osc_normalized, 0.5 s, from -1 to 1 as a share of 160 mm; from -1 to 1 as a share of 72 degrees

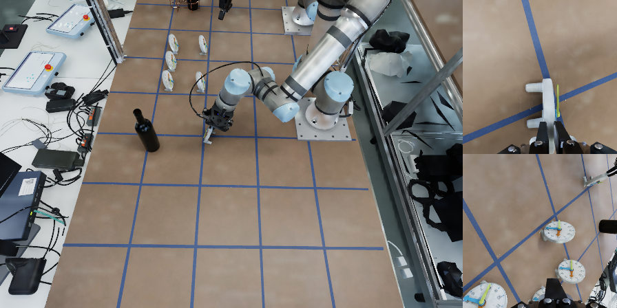R 487 -41 228, 30 64 -70, 30 64 71, 0. L 504 494 95, 30 -8 -95, 92 -24 31, 10. Camera 449 1126 1008, -3 -48 -88, -100 -2 4

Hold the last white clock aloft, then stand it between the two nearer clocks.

[0.000, 0.000, 0.000, 0.000, 0.000, 0.000, 1.00, 0.002, 0.004, 0.167, 0.000, 0.000, 0.000, 1.00]
